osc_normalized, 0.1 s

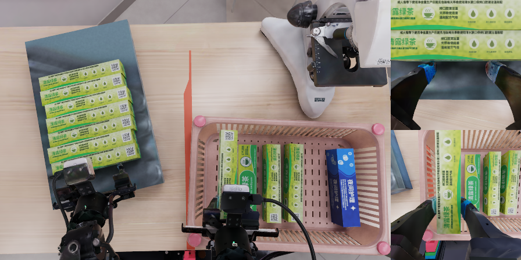R 224 -81 147, 52 -4 -86, -7 -100 1, 27. L 287 193 86, 60 13 -79, 21 -98 0, 79. Camera 292 -18 714, 13 -1 -99, -3 -100 0

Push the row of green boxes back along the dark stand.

[0.000, 0.000, 0.000, 0.000, 0.000, 0.000, 1.00, -0.031, -0.005, 0.008, 0.000, 0.005, 0.002, -0.73]
